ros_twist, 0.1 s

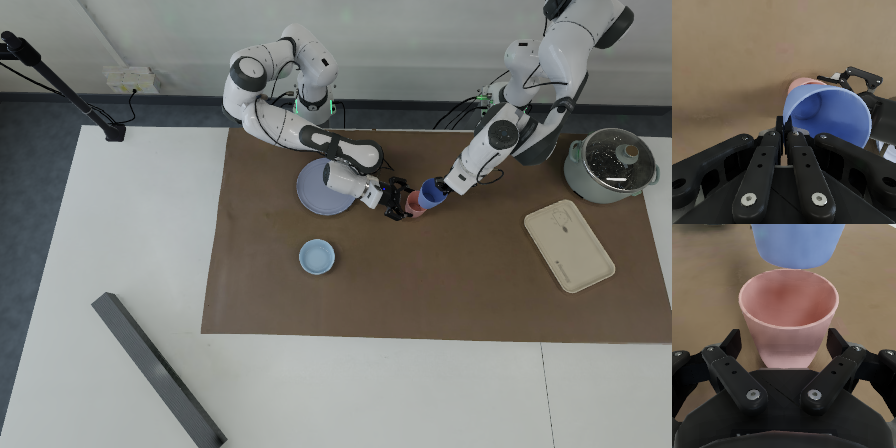R 484 -31 54, 13 90 -43, 99 -14 0, 88. L 499 39 216, -1 -9 -100, 7 -99 9, 4. Camera 953 -294 1300, -30 -1 -95, -2 100 0

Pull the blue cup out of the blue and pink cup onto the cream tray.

right_twist: {linear: {x: 0.000, y: -0.008, z: 0.002}, angular: {x: 0.00, y: 0.00, z: 0.00}}
right_gripper: {position: 0.088}
left_twist: {linear: {x: 0.039, y: 0.139, z: -0.021}, angular: {x: 0.00, y: 0.00, z: 0.00}}
left_gripper: {position: 0.000}
